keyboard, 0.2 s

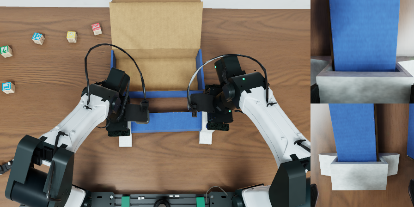R 190 785 236, -19 98 3, 0 -3 100, 93. L -80 841 221, 20 98 1, 3 0 -100, 81. Camera 903, 2 95 32, 100 -2 0

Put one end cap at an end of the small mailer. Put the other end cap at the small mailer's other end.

R> s1 L> x11
